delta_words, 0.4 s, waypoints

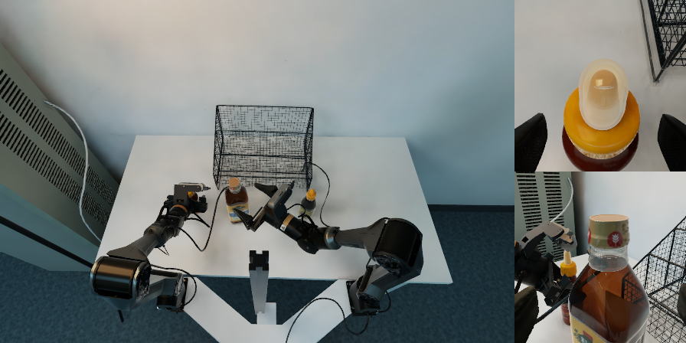R -38 798 400, -81 6 59, 59 0 81, 100. L -244 919 464, 5 68 73, 100 0 -8, 79. Camera 1010, -1 85 53, 100 1 0

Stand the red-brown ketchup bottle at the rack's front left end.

R right 0 tipaway 0 L left 1 down 1 near 1 tipaway 0 close 42
